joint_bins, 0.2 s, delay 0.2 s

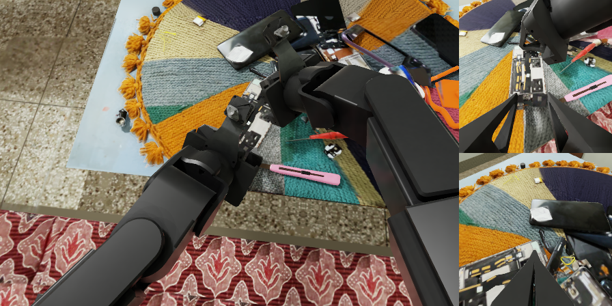R joints -44 9 23 -26 -7 36 16, 618 -133 22, 54 48 -69, 66 -75 0, 0. L joints 23 6 -41 59 10 9 -32, 502 -89 32, 66 -36 -66, -50 -86 -3, 48. Camera 331 -86 452, 35 2 -94, 3 -100 -1

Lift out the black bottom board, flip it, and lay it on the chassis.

126 128 127 129 127 129 132 0 128 122 135 141 157 125 116 114
